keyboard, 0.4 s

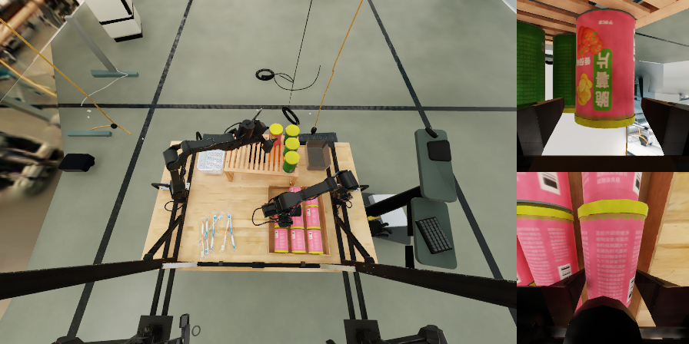R 109 949 181, 0 100 0, -100 0 1, 68. L 59 754 552, 81 36 46, -50 1 87, 79. Camera 1014, -1 91 41, 100 1 0

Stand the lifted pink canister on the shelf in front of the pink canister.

R> r24 x8 L> a14 r12 s14
